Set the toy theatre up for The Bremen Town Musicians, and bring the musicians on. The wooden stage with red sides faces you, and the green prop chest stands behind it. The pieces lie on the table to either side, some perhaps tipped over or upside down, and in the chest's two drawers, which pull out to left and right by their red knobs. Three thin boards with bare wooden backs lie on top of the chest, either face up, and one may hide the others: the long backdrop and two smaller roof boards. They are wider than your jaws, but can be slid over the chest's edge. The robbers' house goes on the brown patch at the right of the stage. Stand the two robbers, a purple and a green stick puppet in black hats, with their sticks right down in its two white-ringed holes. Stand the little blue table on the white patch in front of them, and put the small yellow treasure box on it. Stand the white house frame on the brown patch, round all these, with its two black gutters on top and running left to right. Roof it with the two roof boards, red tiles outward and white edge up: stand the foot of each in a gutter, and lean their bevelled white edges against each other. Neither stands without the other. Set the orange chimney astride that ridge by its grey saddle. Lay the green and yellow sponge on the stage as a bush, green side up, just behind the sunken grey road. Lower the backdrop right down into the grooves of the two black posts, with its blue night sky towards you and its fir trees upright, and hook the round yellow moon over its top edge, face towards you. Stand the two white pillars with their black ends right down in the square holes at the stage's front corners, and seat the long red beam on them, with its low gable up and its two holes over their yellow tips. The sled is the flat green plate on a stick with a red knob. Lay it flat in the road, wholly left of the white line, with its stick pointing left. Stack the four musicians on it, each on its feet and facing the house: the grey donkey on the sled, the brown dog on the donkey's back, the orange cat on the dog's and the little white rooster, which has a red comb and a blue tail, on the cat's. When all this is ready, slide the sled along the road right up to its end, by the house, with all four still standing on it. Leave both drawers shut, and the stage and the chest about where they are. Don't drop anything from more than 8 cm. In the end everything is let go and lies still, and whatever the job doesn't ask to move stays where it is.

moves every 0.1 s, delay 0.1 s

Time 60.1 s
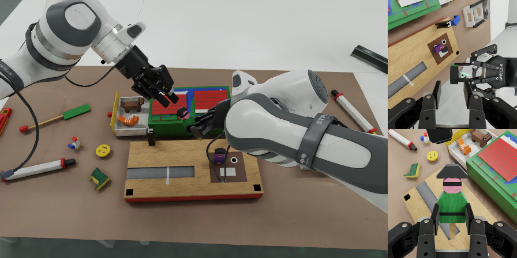C555 R500646352435571527554518582036e602568241 L487632360565571473566430473038e405571265

L500499498
hold
hold
hold
L499501502
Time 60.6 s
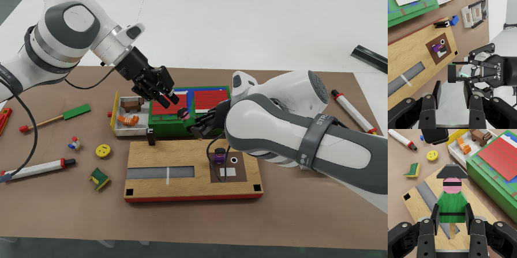C555 R500646352435571527554518582036e602568241 L487631359565571474566429474038e406570264

hold
hold
hold
hold
hold
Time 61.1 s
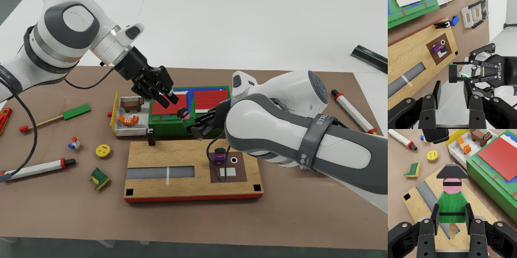C555 R500646352435571527554518582036e602568241 L487632359565571474566429473038e406570264

L507506498
L513512496500500501500
L512512497
L514514496
L513513496
L513512497
